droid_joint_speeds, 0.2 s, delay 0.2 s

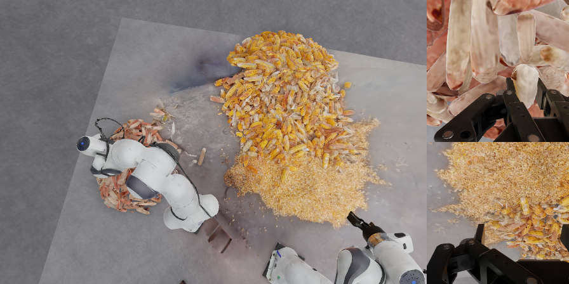R joints -2 -62 -7 -160 -3 125 -8, 348 -352 383, 45 0 -89, -1 100 0, 88. L joints 48 26 41 -122 -25 139 -1, 19 871 86, 1 -1 -100, -97 -26 -1, 27. Camera 136 268 1374, 19 11 -98, 50 -87 0

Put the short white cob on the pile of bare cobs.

[0.00, 0.00, 0.00, 0.00, 0.00, 0.00, 0.00, 0.00, 0.02, 0.03, -0.03, 0.00, -0.03, 0.03, 0.02, 1.00]
